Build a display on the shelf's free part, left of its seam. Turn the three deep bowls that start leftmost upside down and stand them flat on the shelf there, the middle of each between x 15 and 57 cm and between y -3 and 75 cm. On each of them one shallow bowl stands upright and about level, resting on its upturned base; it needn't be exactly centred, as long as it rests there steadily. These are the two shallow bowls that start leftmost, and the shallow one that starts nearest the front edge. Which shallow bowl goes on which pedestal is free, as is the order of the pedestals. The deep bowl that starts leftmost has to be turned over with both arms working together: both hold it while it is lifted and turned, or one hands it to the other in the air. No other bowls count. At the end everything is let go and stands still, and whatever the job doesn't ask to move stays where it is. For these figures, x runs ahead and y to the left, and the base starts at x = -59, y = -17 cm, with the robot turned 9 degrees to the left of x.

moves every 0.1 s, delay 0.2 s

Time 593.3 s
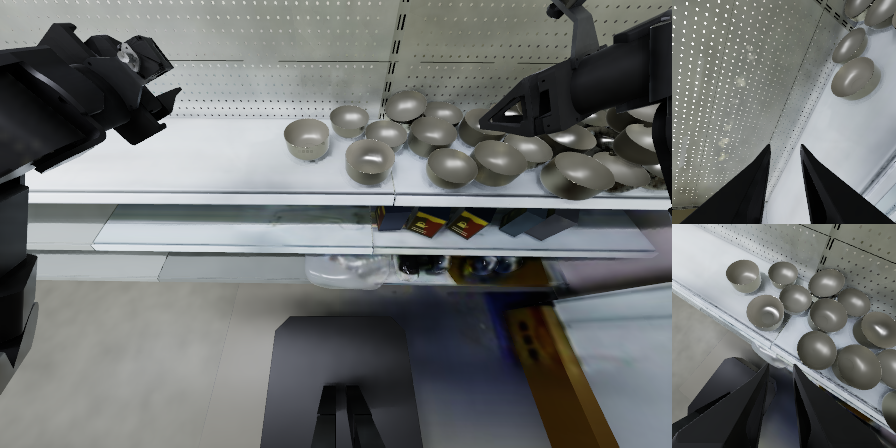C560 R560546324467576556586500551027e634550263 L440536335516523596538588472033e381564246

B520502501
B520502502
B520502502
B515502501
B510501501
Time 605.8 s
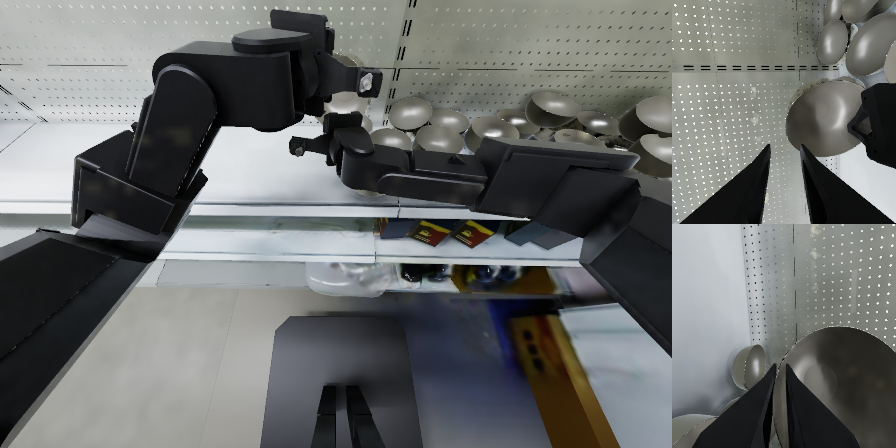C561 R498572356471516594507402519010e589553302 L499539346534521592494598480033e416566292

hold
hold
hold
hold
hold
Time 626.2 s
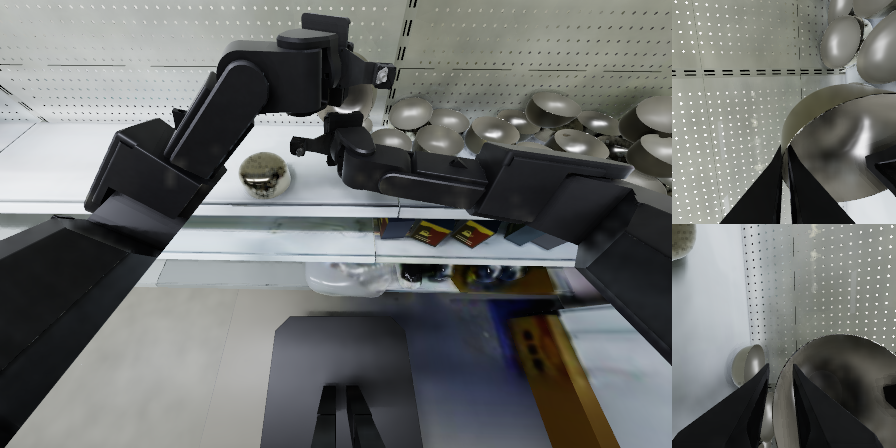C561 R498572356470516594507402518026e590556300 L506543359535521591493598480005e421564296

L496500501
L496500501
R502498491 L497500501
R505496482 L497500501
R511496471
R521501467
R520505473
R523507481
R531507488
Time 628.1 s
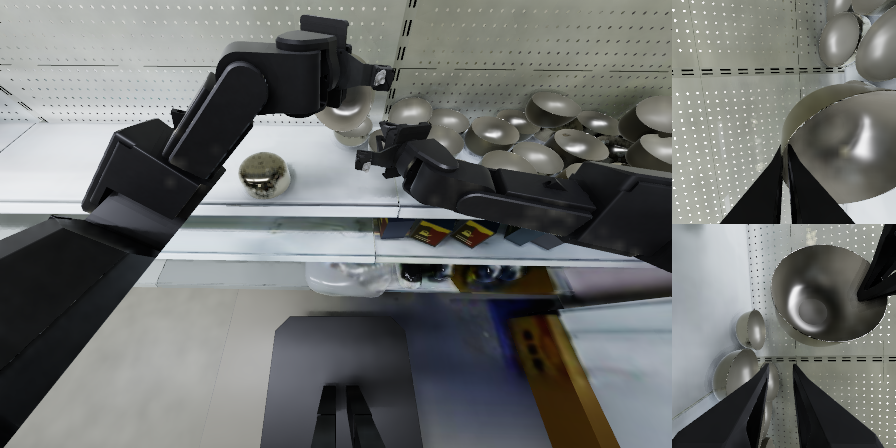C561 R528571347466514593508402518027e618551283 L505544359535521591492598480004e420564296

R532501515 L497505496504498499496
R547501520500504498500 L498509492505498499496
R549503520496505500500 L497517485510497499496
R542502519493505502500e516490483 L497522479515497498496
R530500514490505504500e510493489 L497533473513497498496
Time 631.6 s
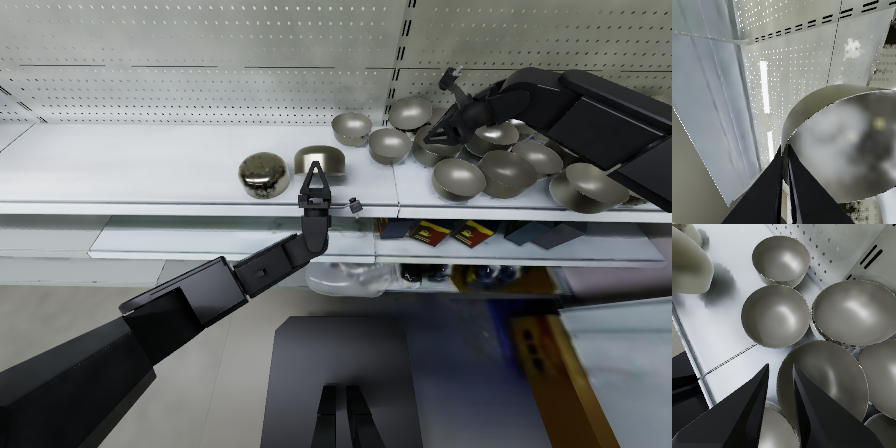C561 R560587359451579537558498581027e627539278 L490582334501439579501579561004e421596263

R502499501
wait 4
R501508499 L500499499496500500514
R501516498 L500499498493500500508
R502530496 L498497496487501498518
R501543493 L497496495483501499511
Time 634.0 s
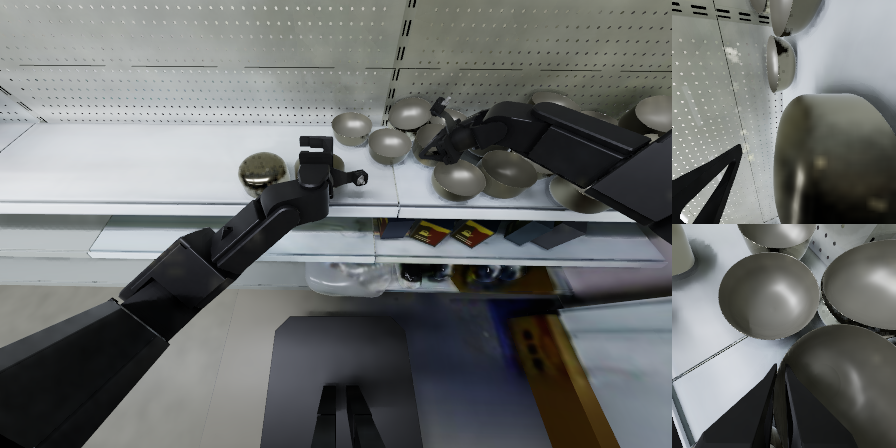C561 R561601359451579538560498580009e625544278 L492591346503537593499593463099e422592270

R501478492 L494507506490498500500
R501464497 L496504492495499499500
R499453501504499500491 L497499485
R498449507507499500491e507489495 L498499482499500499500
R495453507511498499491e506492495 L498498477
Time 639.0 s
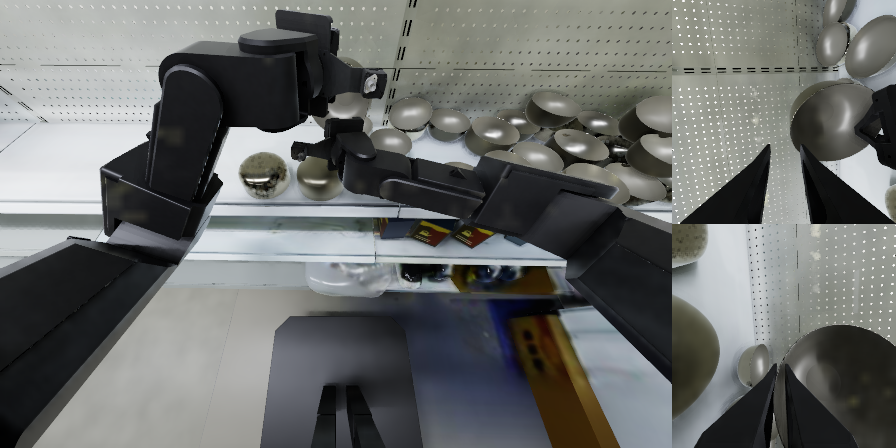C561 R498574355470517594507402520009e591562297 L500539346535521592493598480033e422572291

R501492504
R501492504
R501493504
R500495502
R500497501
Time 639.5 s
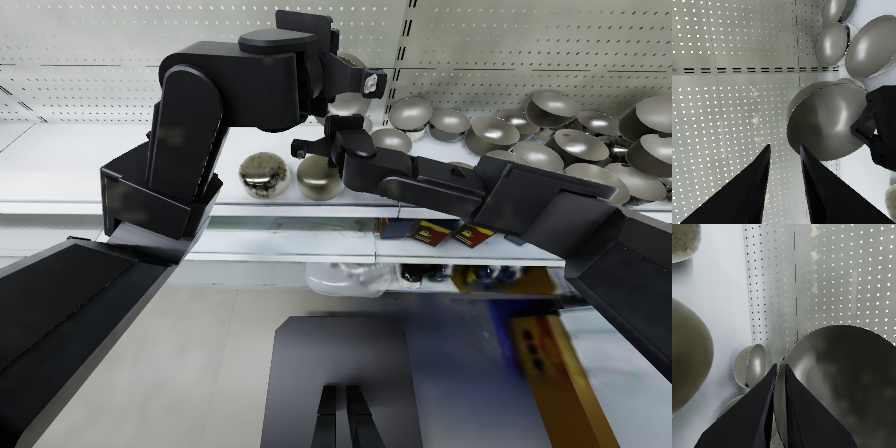C561 R498573355470516594507402519009e590563297 L500539346535521592493598480033e422572291

R500498501
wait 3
L503502508501500499500
L507505516
L507510520
L510510517499500501500
L510507515
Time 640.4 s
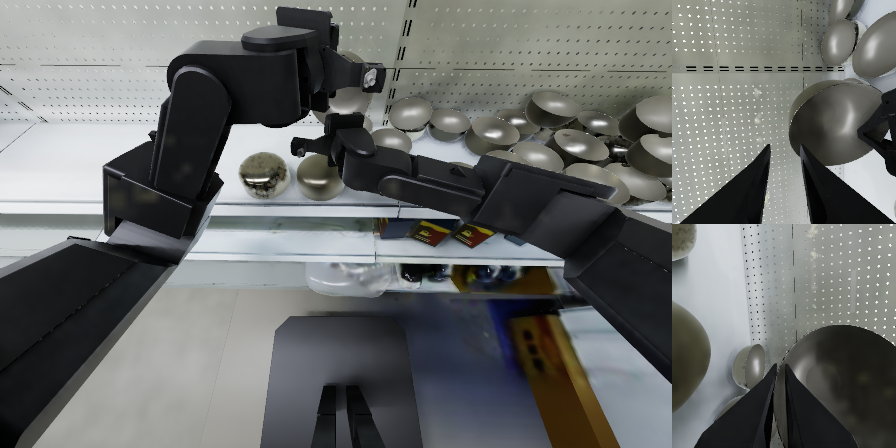C561 R498572356470515594508402519009e590563297 L500539350535519592495598482033e422572291

L509507512
L508507510
L506506506
L505505505
L506504506
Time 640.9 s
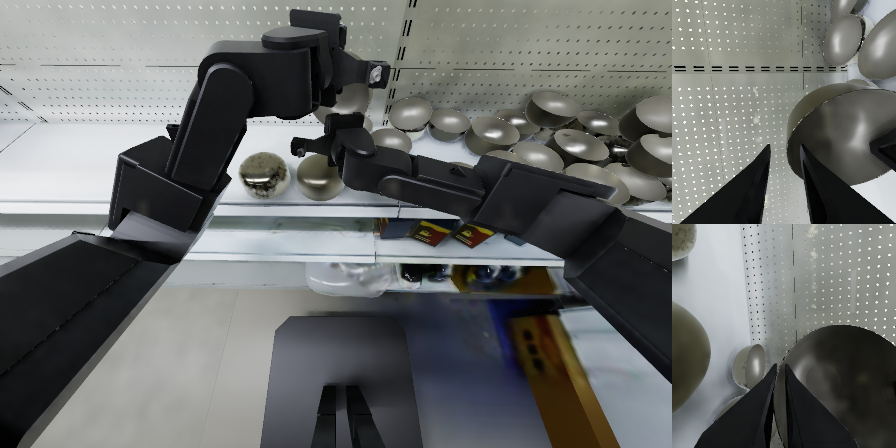C561 R498572356470515594508402519009e590563297 L503541356535519592495598482033e424571293

L507505507
L507505507
L506505505
L505504503501500501467
L505503501501501501467
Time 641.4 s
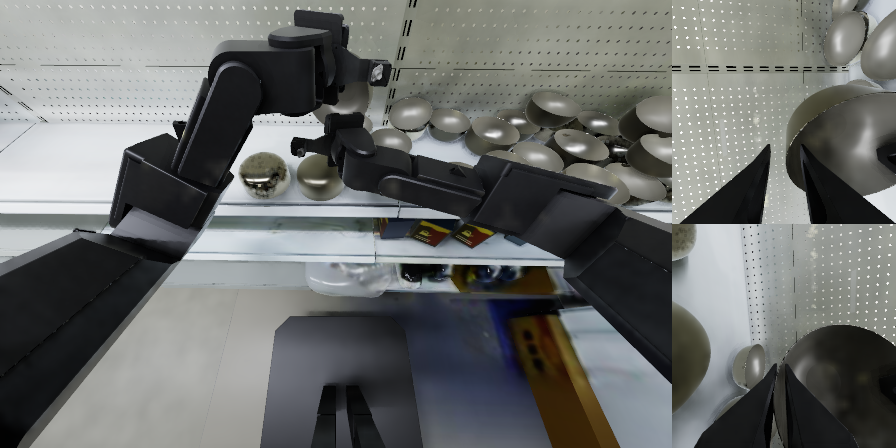C561 R498572356470515594508402519009e590563297 L504542358535519592495598482033e424570294

L505504500500501501481
R499503498 L503503500500500501495
R499503498 L503503500500500501495
R499502498 L503503500500500501495
R499502498 L503502500
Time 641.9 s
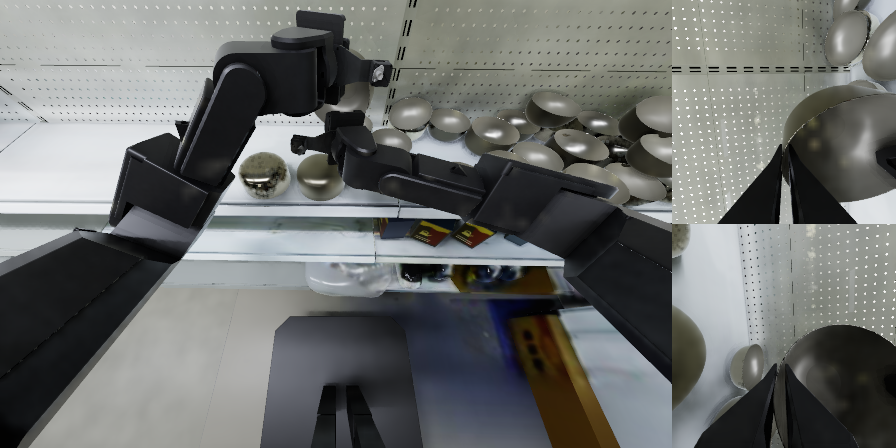C561 R499571356471515594509402518009e590562297 L504542359535518592495598483006e424570294

R499502498 L503503500
R499501498 L502502499
R499501498 L502502499
R499501499 L502502499
R500501499 L502502499
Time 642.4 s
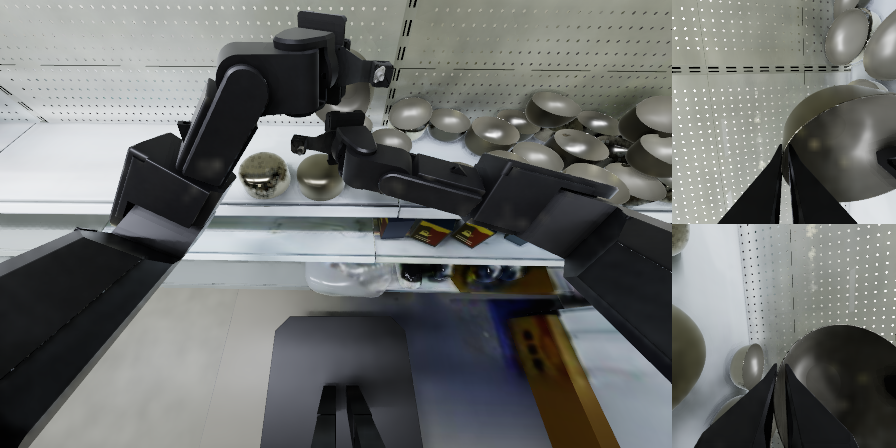C561 R499571356471515595508402518009e590562297 L504542359534518592494598483006e425570294

L502502499
L502501499
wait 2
R500501499500500500520
R500501499500500500520
R500500500500500500516
L495496501
L495496501
L495496501
L495497502
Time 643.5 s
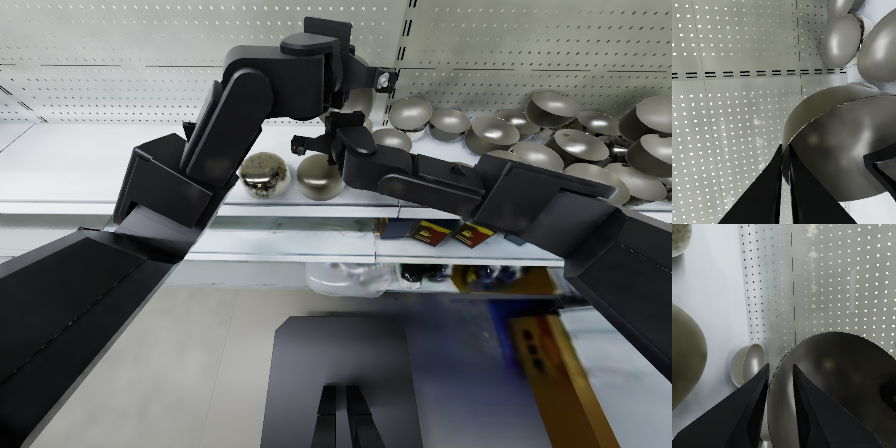C561 R499572356471515594508402518026e590562297 L506544359535519592492598482006e425570294

L495498502
L497499501
R502498491 L497499501
R505497482 L498499500
R513496472 L498500500
R524500469 L498500500
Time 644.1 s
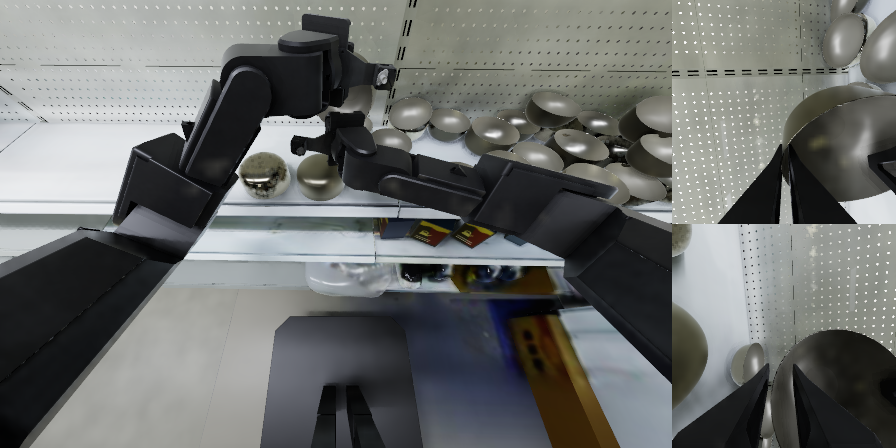C561 R499571355471515595508402518026e591562297 L506543359535519592493598482006e425570294

R523503475
R525504486 L490499498502499500495
R531503495 L482499495504499499495
R537505499 L480499494504498499495
R533505506497502499500 L475500492505498500495
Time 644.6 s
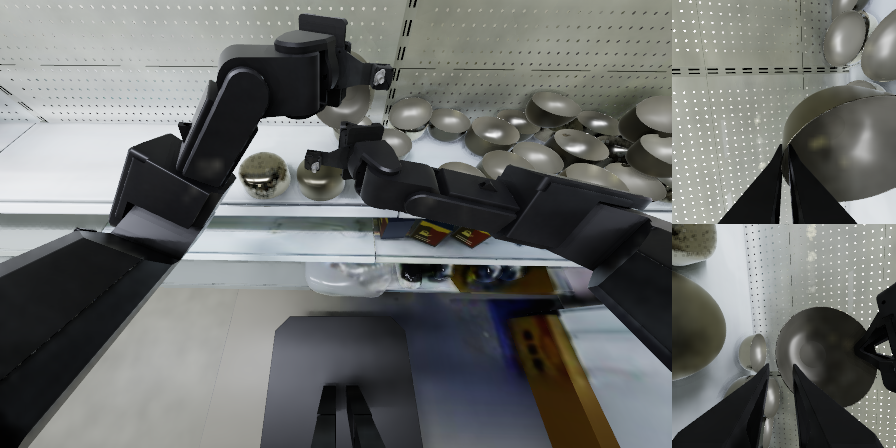C561 R507570345469514594508402518026e600562292 L504543359535517592494599484006e423570293

R524504509495500501500 L471496489508498499495
R526498514496501501500e519493488 L462498488508497499495
R523498513 L477501492504498500495
R517498511496502501500 L479499491504498500495
R511506508491500502500 L475495490507499498495
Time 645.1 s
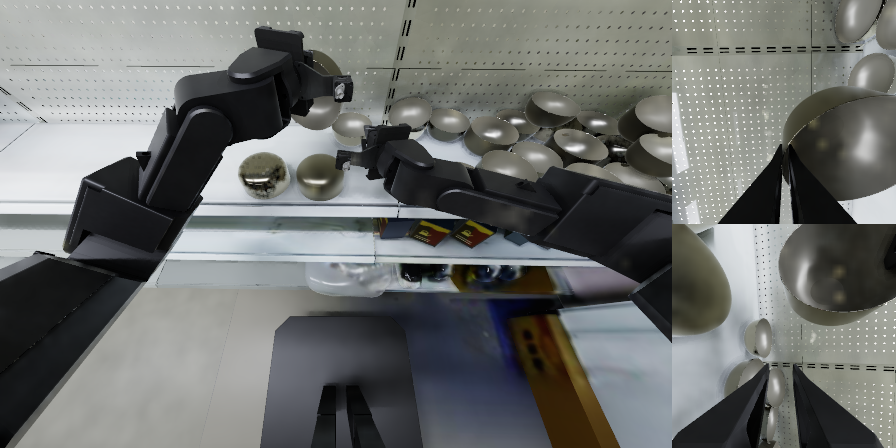C561 R519572347468520593508403524026e611559286 L489543356531508595496600493006e410572283

R516503512491502501500 L463498488508497499495
R517499513495503500500 L473504492504497501495
R515496513495503500500 L478500491505499500495
R514500512491502501500 L473494489508499498495
R516499514491502501500 L461500488507496500495
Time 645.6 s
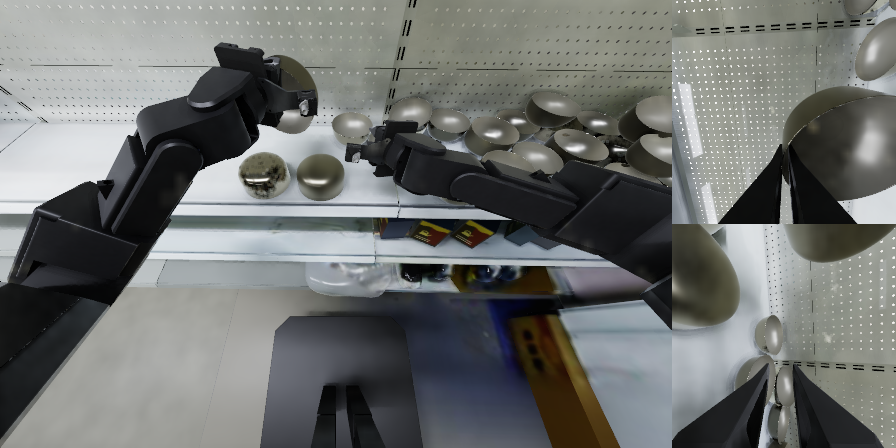C561 R521576347465533588510408539026e614557285 L476542352528498596499600502006e399573272

R517497514495503500500 L474503492504497501495
R515498514494502500500 L478500492505498500495
R513501512490501501500 L473495490508498498495
R518498516491503501500 L462501489506496499495
R517496515495504500500 L474504493503497501495
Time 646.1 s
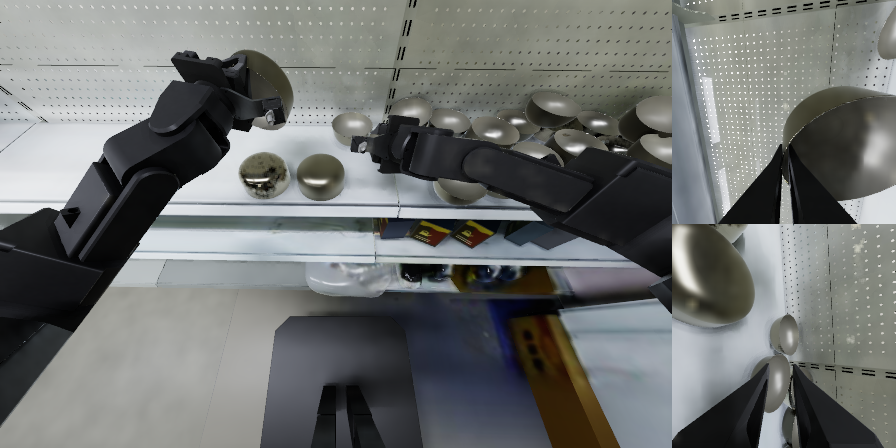C561 R522579348462548579510417556026e615553285 L462540348524485596501599515006e390572260

R515498514495503500500 L475501493504498501495
R513501511491501501500 L471497492507498499495
R516499515490502501500 L459504492506495500495
R516496515494504501500 L472506496503496500495
R516497516495504500500 L472506497503496501495
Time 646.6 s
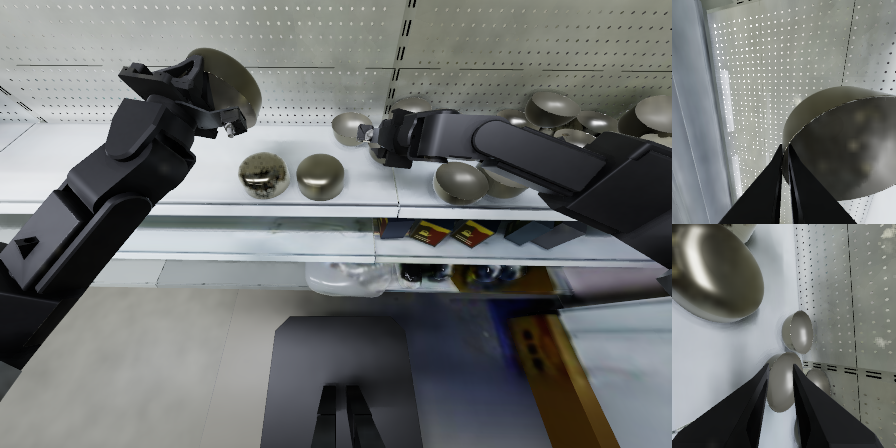C561 R524582349459561568510429570026e616550286 L447539343520473594503596526006e382569246

R515501512491502501500 L468501494507497499495
R516500515490502501500 L458506493506495500495
R515497515494503501500 L472510498502496501495
R515498515493503501500 L476515498503496501495
R513501512488501502500 L475518495508496499495
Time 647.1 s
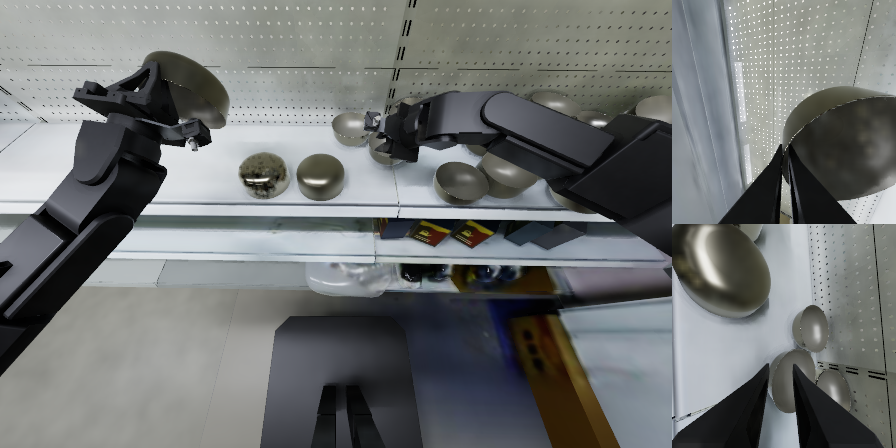C561 R527584351457570557510441580026e616546287 L433540339515464592504593536006e378567234

R515500516490503501500 L472528497504495498495e509517483
R514500516491503501500e496496505 L478538501503495497495
R509502511489501501500e494498506 L484538499506495497495
R508501513489502502500 L485545500504495496495
R508499514494503501500 L488537502501496498495
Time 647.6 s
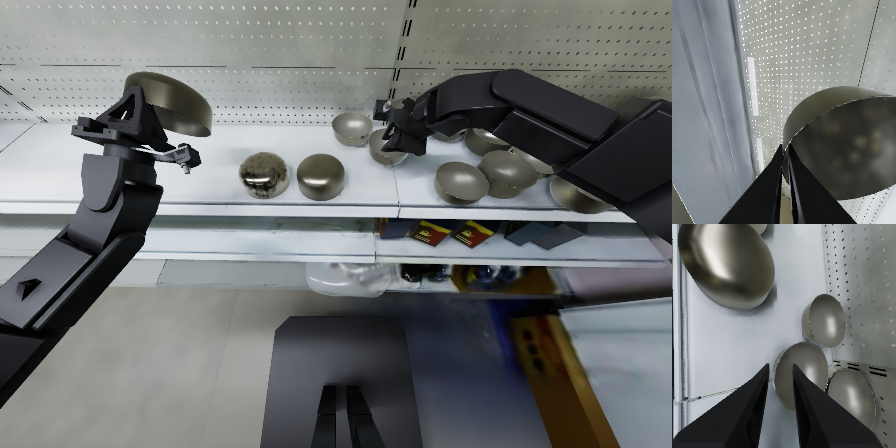C561 R531587353455580540510459591026e616543289 L423547336512451586502587549006e380572227

R510499514494503501500 L489535502501496498495
R509501509491501502500 L490535498505497498495
R510503512490501501500 L489544499505496497495
R509502511493502500500 L490538502501496498495
R508502512495503500500 L492533504499497498495
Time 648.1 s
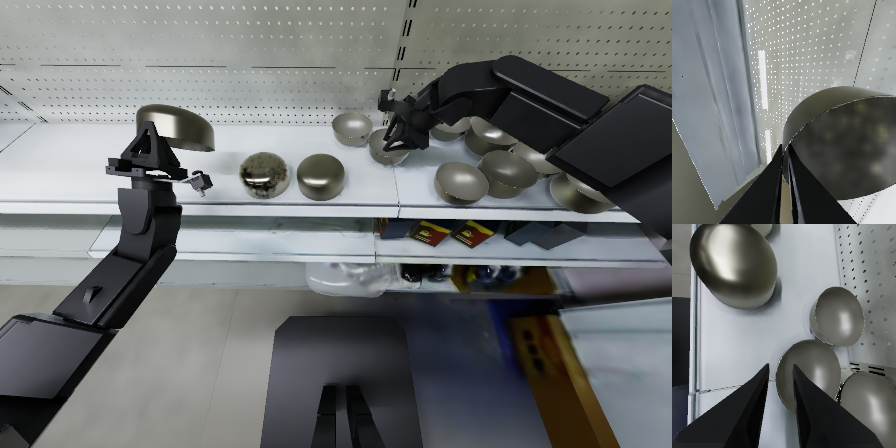C561 R533588354451583526510476596026e613542292 L418561334507441580502581559006e388582226

R506501507495501501500 L496526500502499499495
R506501508496501500500 L498529502501498498495
R505499507496501500500 L500524504
R504498507 L502518505500500499495
R504498507 L504514505
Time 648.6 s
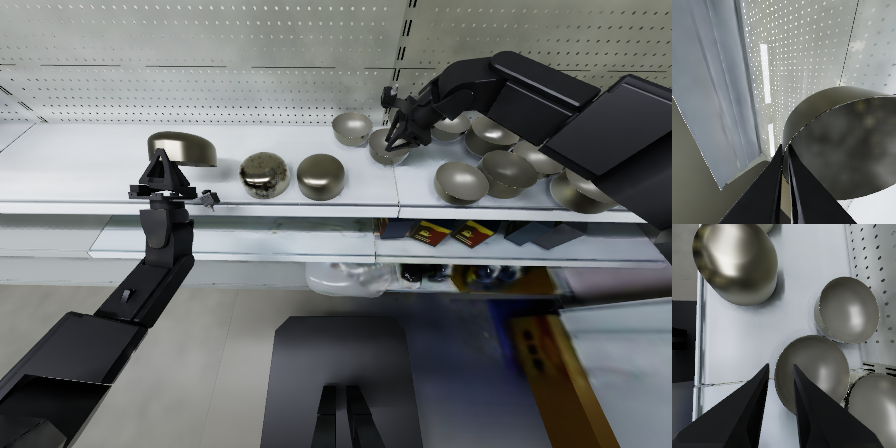C561 R534590356451585517509485599026e610540294 L413573333502438579500579562006e394588226

R504498505 L505515505
R503498504 L506514504500500498495
R503498504 L506512504
R503498503 L507511505
R502499502 L507511504
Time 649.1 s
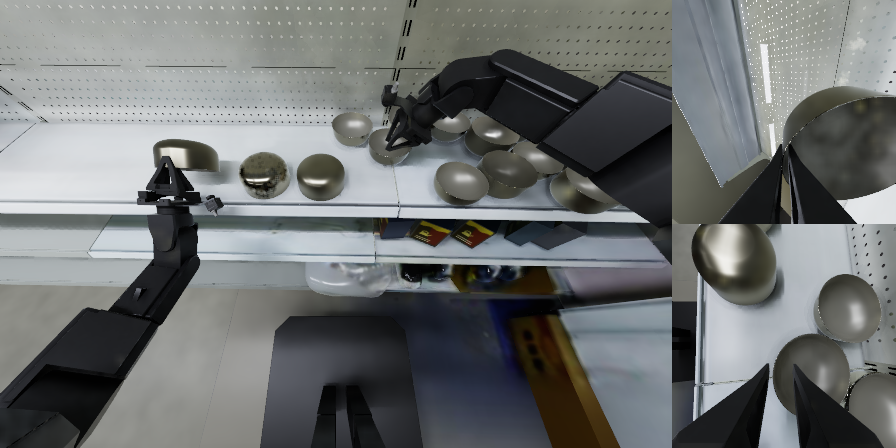C561 R535590357451585516510487599026e610539295 L412578334502437578499578563006e397590228

L507511504
L507508504
L507505503
L507503503
L507503503
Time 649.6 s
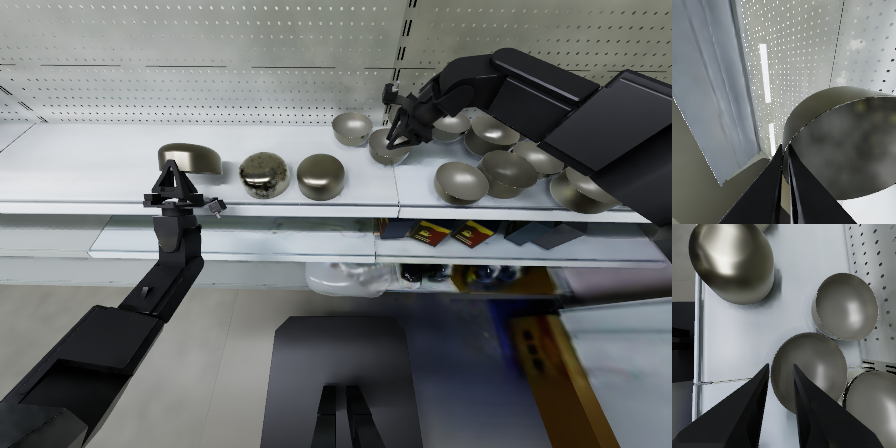C561 R535590357451585517510487599026e610539295 L412581334502438578499578562006e398592229

L506503502
L503502500
hold
hold
hold
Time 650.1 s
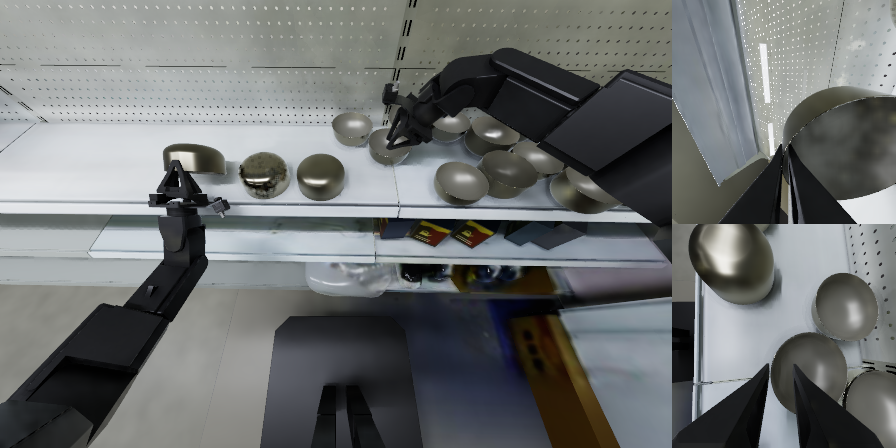C561 R535590357451586517510487599026e610539295 L414582335502438578500578562006e399592229

R500507500 L501500499496500499514
R500514500 L501500498492500499507
R500528497500501499500 L502497494487501501517
R498539494 L498496492483501502510
R495539490 L499490494483502502520
R495530493 L503487498483503502515
R498519495 L504487502483503502521
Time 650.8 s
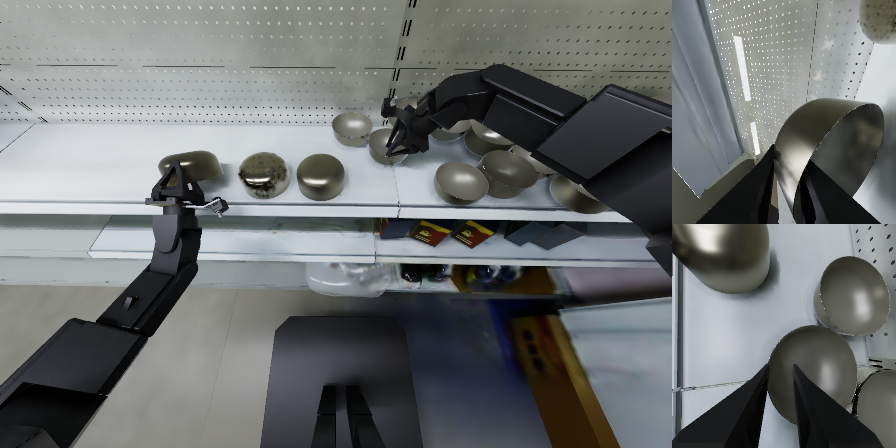C561 R536598358452585520511484598026e609542294 L413584336499457590502590543026e393587224

R500514495 L504489503483503503514
R499510495 L505493506483502502521
R499509495 L505495508482502502514
R499509495 L505495512483503502520
R499509495 L503493514484503503513
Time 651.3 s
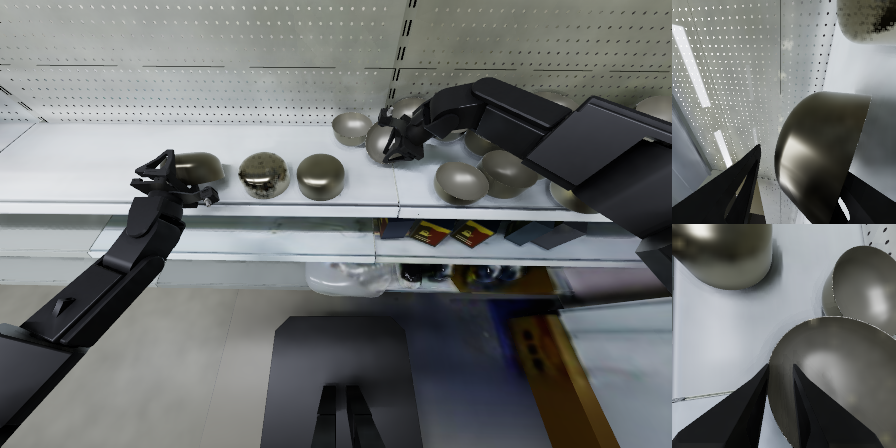C561 R536602358451585519511484598026e608545294 L413585339499492600503600508058e382574223

R499507496499500500473 L502497516484502503519
R499503498500500500473 L501501515483502503513
R498501499500500500486 L500505515483501503521
R498499499 L497508515483501503515
R496499496 L496514514482500502508
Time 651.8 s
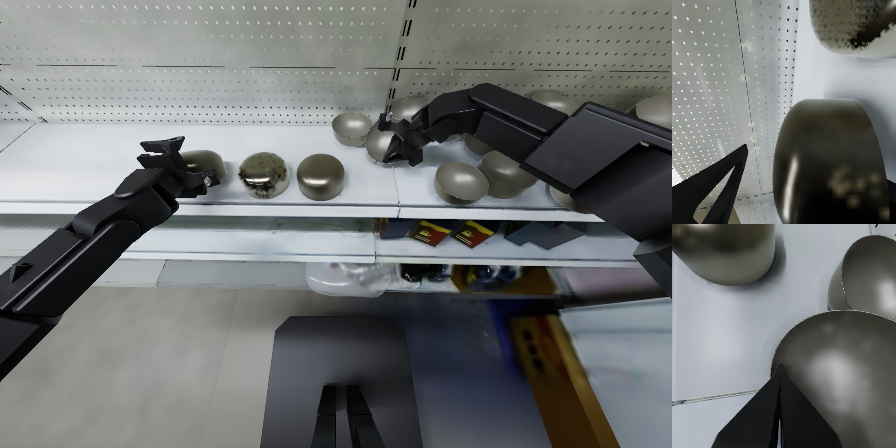C561 R536604357452586518512485598000e608546294 L415588347501526597503597474088e377566233

R493499492 L490518513482499503500
R493491491 L492515503487499502500
R494481492 L494512493491499501500
R497468497501498501500 L498511480494500501500
R500458500502498501500 L496506474
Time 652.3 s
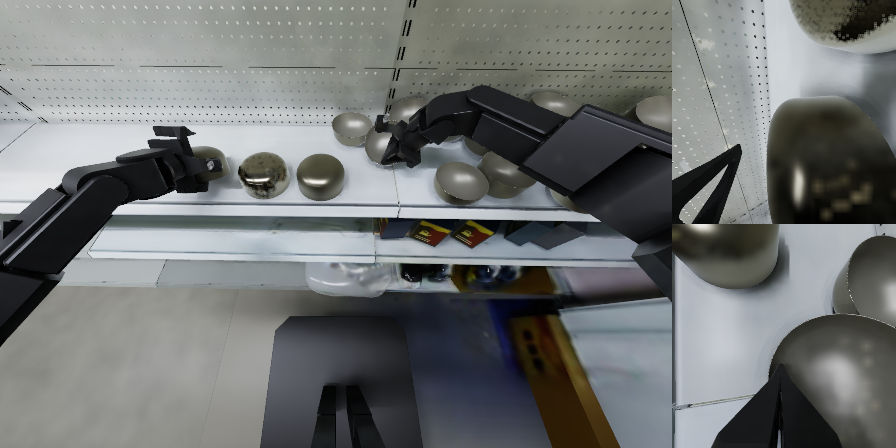C561 R534604355452586517512487598000e608546294 L415594352502551586501586449099e377562242

R501458504504498501500 L496504474
R492461501504497500500 L494497474
R484463496502497500500 L494494472
R483468497503497501500e497493504 L495497474
R474475495503496502500e491499507 L496493479498501502500
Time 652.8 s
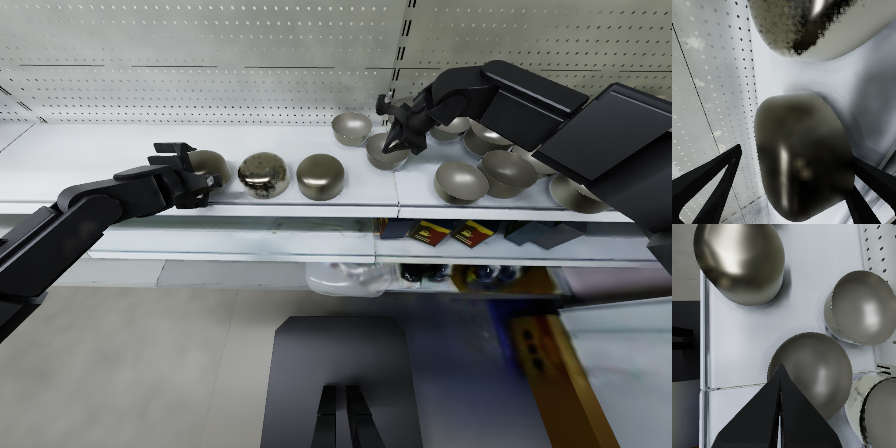C561 R532591353452587515510488599000e609542295 L415598341502554584502584446099e375560236

R464481491502496502500 L497485480497500501500
R461485488501495502500 L495484479496500503500
R459486486501494502500 L496481484493501503500
R462487488502496501500 L498478487490502502500
R462489487502496501500 L496469494492501504500
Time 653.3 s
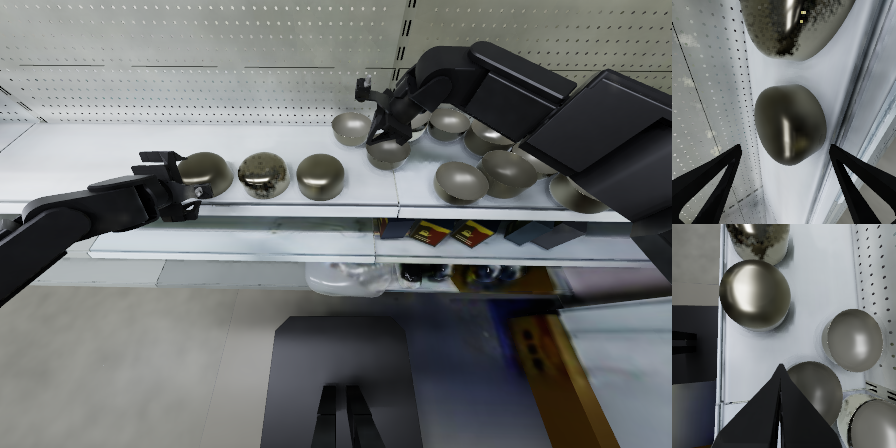C561 R520584351452586514506487599000e604541298 L415596331502560580503580440099e371553231

R461491485501495501500 L494466500493500503460
R461492485501495501500 L495470502493500500460
R462493486501495501500 L491475502492499500460
R463493486501495500500 L485483505493496497463
R463493487501496500500 L484488509495495494479
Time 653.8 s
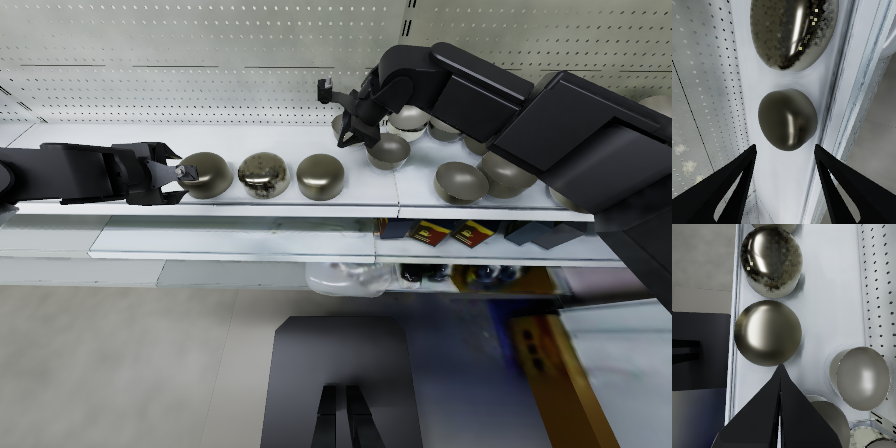C561 R502582346450586512503487599000e594543303 L417584327505574567503567426057e369546234

R463492487502496501500e474505508 L484493508494494494493
R464492488502496500500e473505507 L484492510495493493500
R462492488501496501500 L485494511495494491500
R463494489500497502500 L486497511495494491500
R466496491500498501500 L487497512495494490500
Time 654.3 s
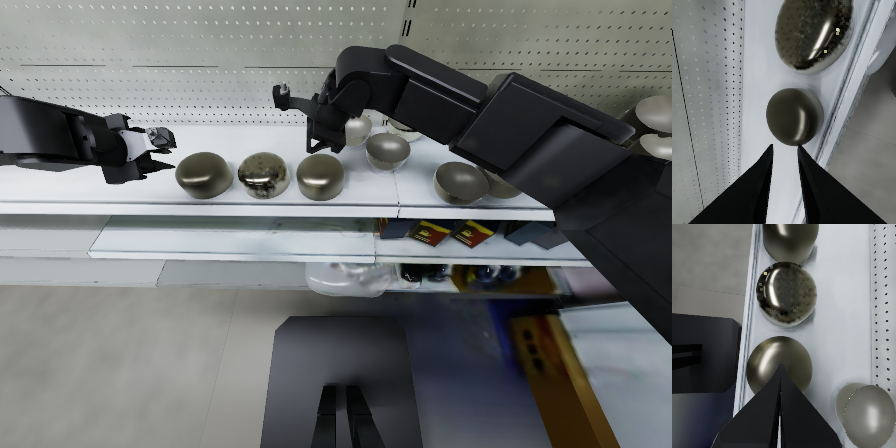C561 R484581340450586510496486599000e581545308 L414578331512579561518558421027e369543238

R468498493500498500500 L490497512495494489500
R468499492 L489498512495494490500
R466498493501498499500 L490498511495494489500
R467497493 L490498512495494489500
R470498494500499499500 L490498511496494491500
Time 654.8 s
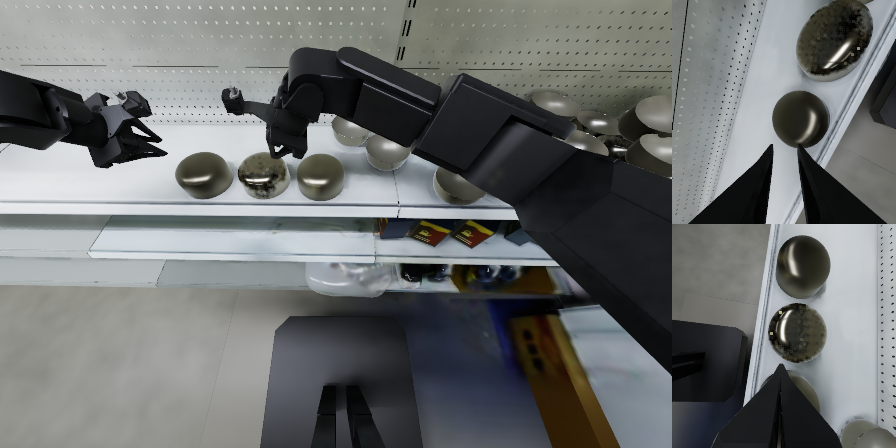C561 R466580334448585507492486599000e566546310 L410574337523580556536547419027e370543242

R483497499 L493500507497497495500
R487496502501500500500 L493500507496496492500
R488496503 L493497510495495488500
R486495501502500499500 L489498511496495491500
R491494500 L490499510496495492500
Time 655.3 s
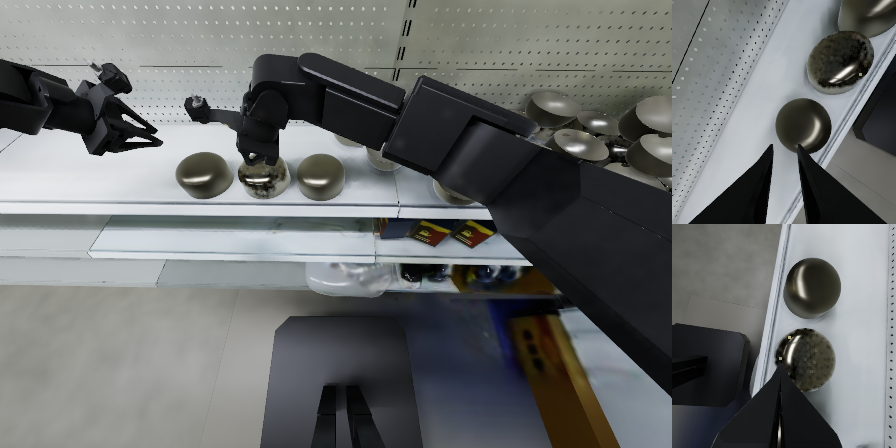C561 R455581330449586505489488599000e555546311 L408572341533578553549534420027e371543245

R498494505 L493500508496496492500
R503495508e503487503 L494500508497496493500
R503495508e503487503 L494500506497497494500
R505495507 L495501504497498496500
R504496507 L496500505497498496500
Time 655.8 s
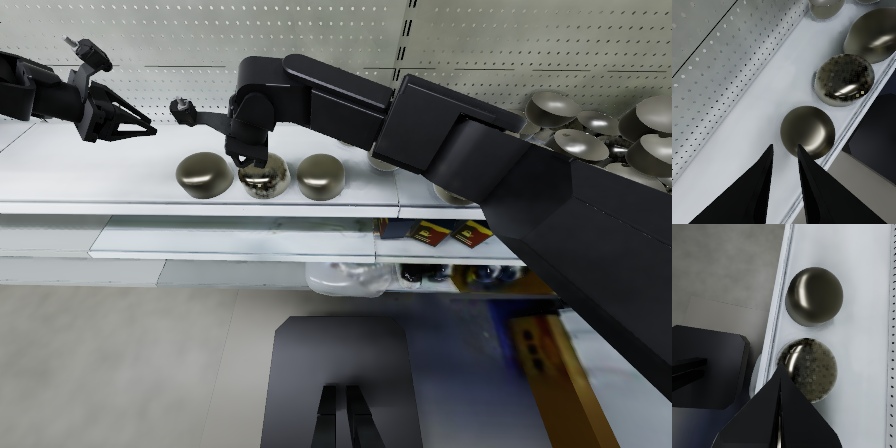C561 R450581328449586505488487598000e552545311 L405569346541575552558522422027e372543249

R504496506 L497500505497498495500
R503497505 L496501505498497495500
R501498503 L496502502499498497500
L498503500
L499503499
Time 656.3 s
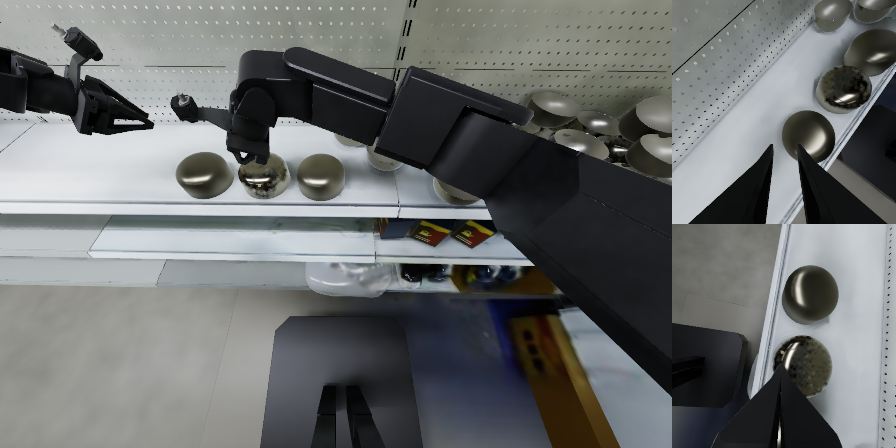C561 R451580330449586507489486598000e552543312 L404568348545573551563515424027e372543251

L499503499
L499503499
L499503499
L500503499
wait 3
R510501502
R520501505500501500500
R533502509500502500500
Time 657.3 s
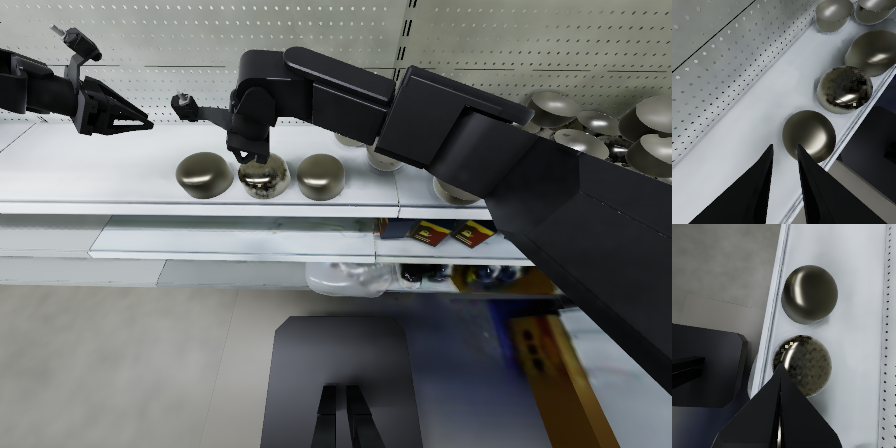C561 R452580330449586507489486598000e553543312 L404568349545573551563514424027e372543251

R536501506500502501500
R531501502
R529500500500500502500
R531502499499501502500
R532503500
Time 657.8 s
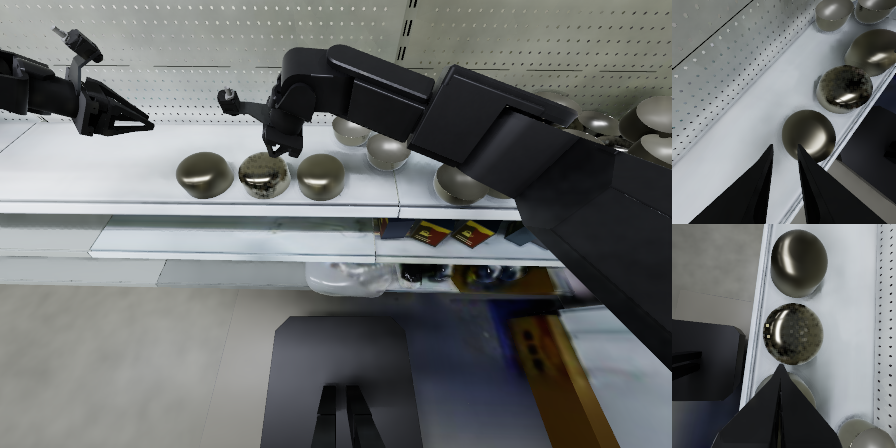C561 R468581337451587510494485599000e566543311 L404569349545573551563514424027e372543251

R533503502499501502500
R532502502499502502500
R532503500
R532504501499501501500
R533503502500502501500e527511487
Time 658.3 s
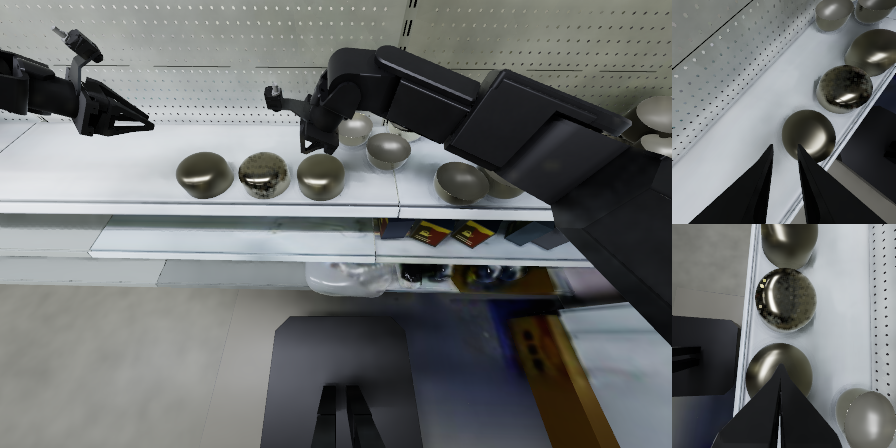C561 R485582341451586512498485599000e581543308 L404569349545573551563514424027e372543251

R531503502e526511487
R532504502499501502500
R534504504500502501500
R534503505500503501500
R533505504499503501500
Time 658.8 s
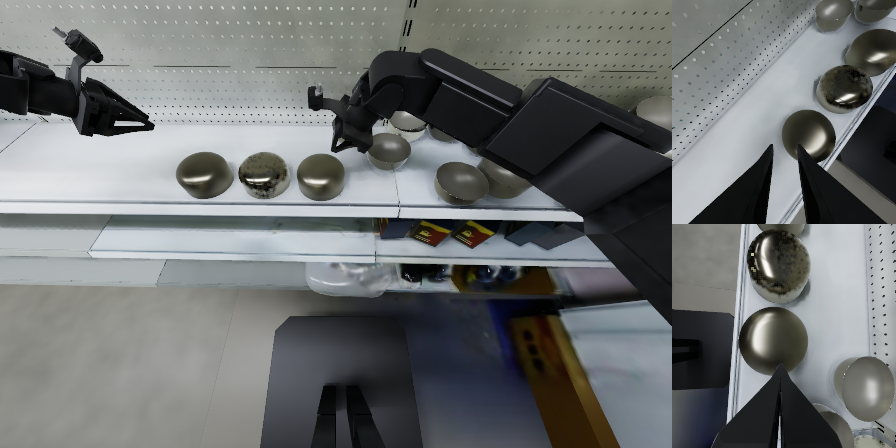C561 R502584344451586513502486599000e594545303 L404569348545573551563514424027e372543251

R532506503
R533506505500502501500
R534508507499504501528
R531510507499504500528
R525510506499503500522
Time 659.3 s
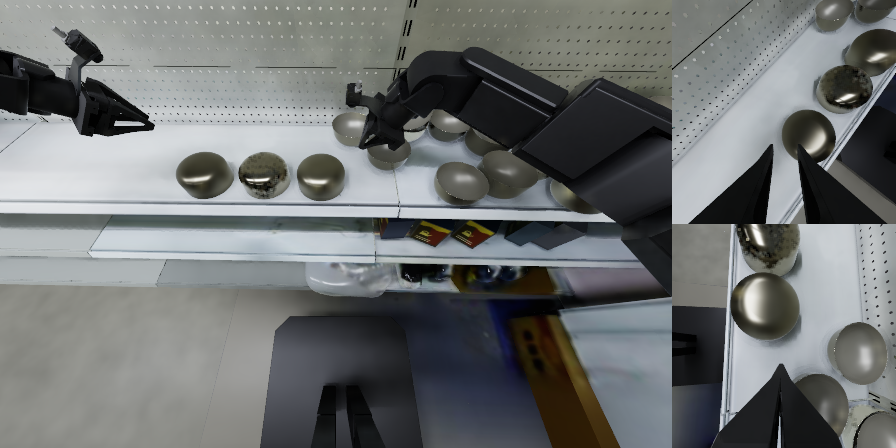C561 R518584348450585515505485599003e604543297 L404569349545573551563514424027e372543251

R519508504499502500505
R515507503
R513508502
R512508501e505509493
R511507501500502500500e505509493
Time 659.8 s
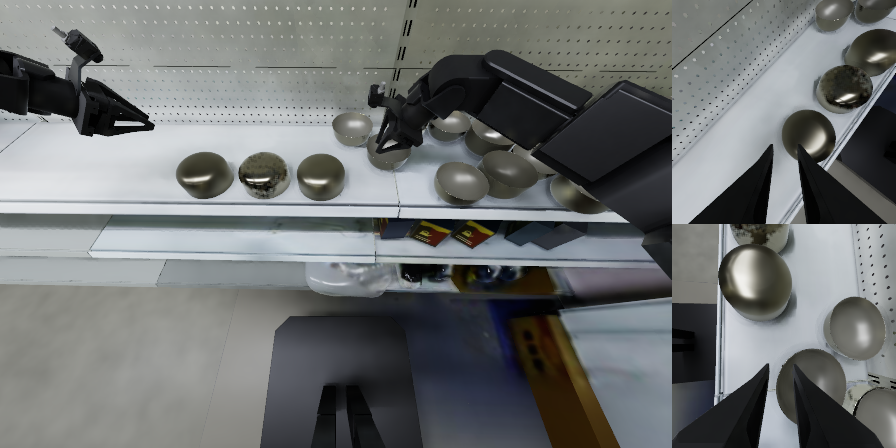C561 R528587350451586516508486599026e609543294 L404569349545573551563514424027e372543251

R509507501
R509506500
R509506501
R509506501
R507506500
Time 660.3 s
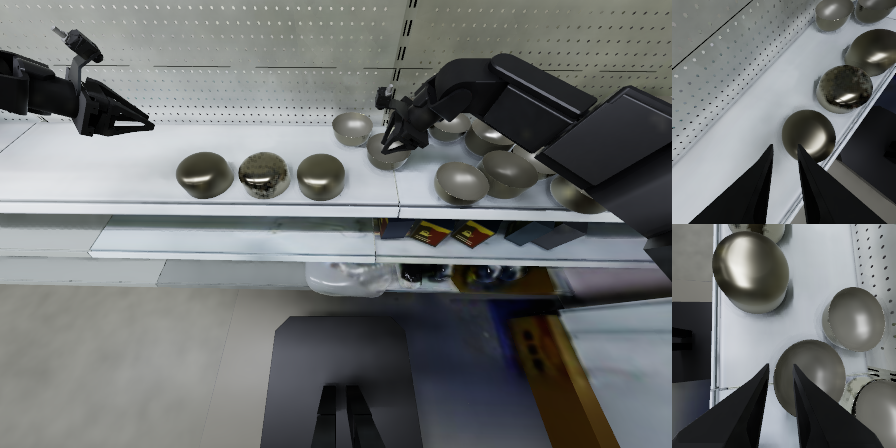C561 R531588351451586517508485599026e611544293 L404569349545573551563514424027e372543251

R504505499
R502505498
R502504498
R502504498
R502504498
R501503499
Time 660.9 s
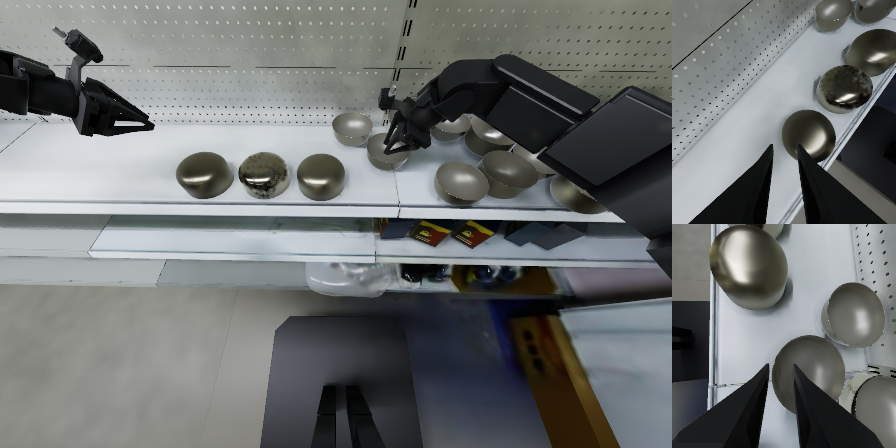C561 R533589352451586517509485599026e611544292 L404569349545573551563514424027e372543251

R500501499
hold
hold
hold
hold
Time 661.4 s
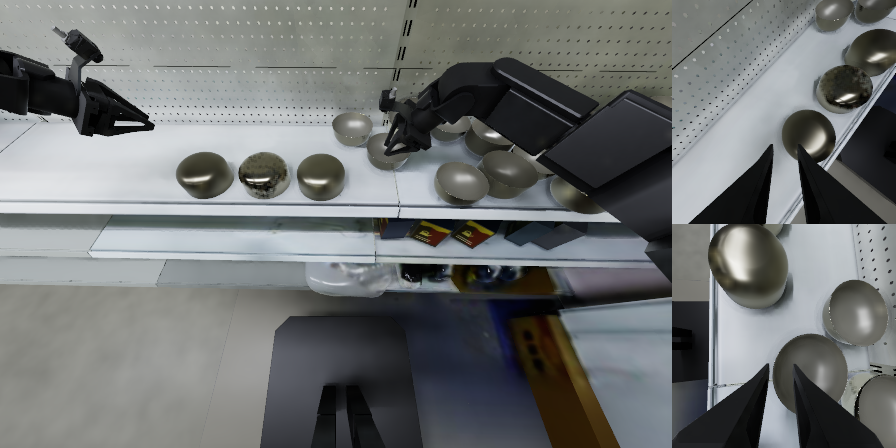C561 R533589351451586517509486599026e612545292 L404569349545573551563514424027e372543251

hold
R500507500
R500515500500501500500
R500522498
R500522499
R499517501
R498513502
R496510501
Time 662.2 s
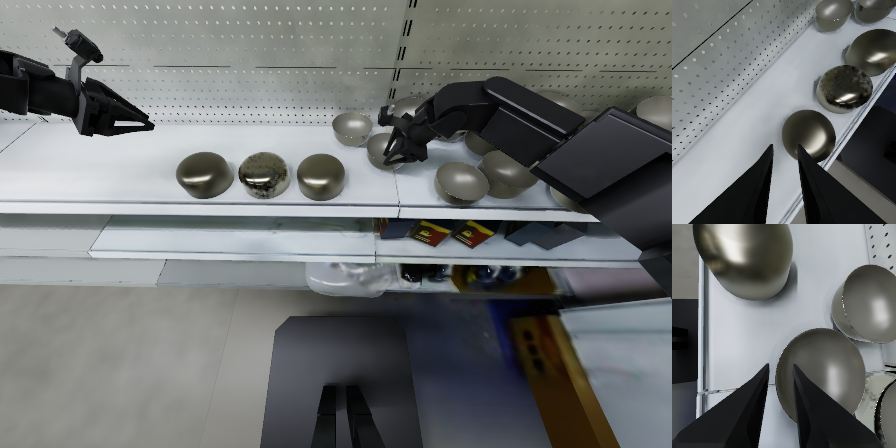C561 R534597351452586518510485598026e612548290 L404569349545573551563514424027e372543251

R495509500
R496508500
R496508500
R496509500
R495509500
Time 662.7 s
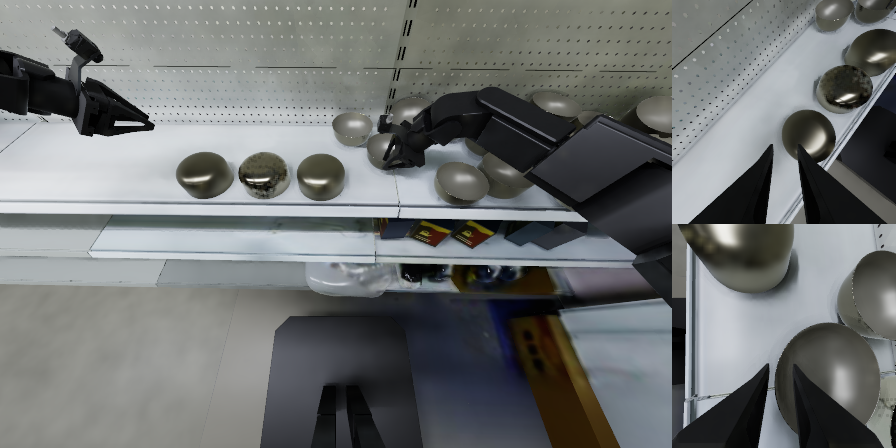C561 R535602351452586518511485598026e611550290 L404569349545573551563514424027e372543251

R495506500
R496503500
R496501500
R496501500
R496501500
